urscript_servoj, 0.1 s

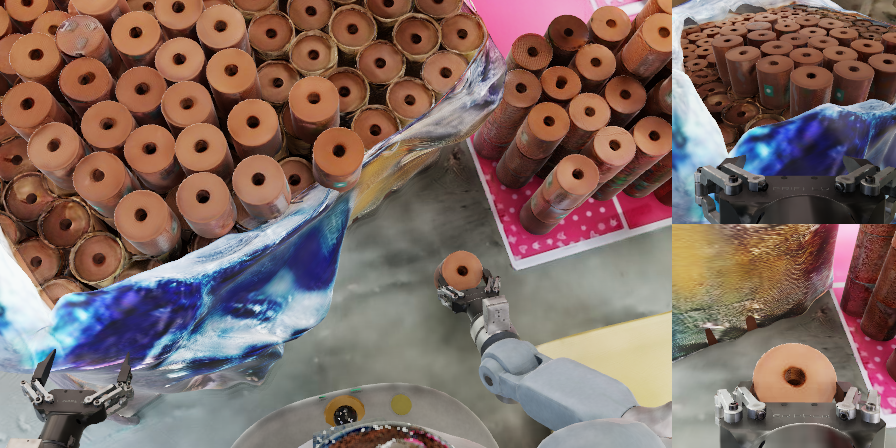R joints -66 51 -20 72 54 13 24, 353 -297 162, 72 -1 -69, -3 -100 -1, 79. L joints 109 -79 -72 -136 -15 33 41, 295 329 560, 78 -21 -59, -27 -96 -1, 104. Camera 116 13 1631, 25 -6 -97, -23 -97 0
servoj([-1.1450, 0.8967, -0.3569, 1.2619, 0.9352, 0.2248, 0.4263]) # right
rq_move(61) # right
servoj([1.9030, -1.3870, -1.2633, -2.3801, -0.2589, 0.5829, 0.7173]) # left
rq_move(0) # left

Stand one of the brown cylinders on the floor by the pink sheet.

servoj([-1.1160, 1.0008, -0.3432, 1.1063, 0.9270, 0.2662, 0.4119]) # right
rq_move(161) # right
